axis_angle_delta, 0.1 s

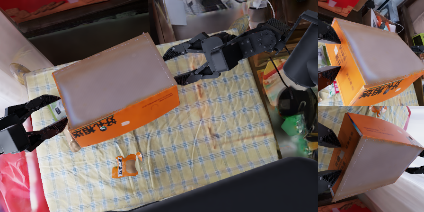R 393 -53 123, 7 80 -60, 93 17 34, 45. L 350 220 123, 36 -69 -63, -92 -17 -34, 45. Camera 154 28 935, 18 -4 -98, -23 -97 0

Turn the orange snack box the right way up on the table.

right position: -1.2 -1.4 1.6; rotation: 0.49 0.86 0.14 9.8; gripper: 4.4
left position: -0.9 -2.9 1.8; rotation: -0.79 0.56 -0.24 10.4; gripper: 4.4
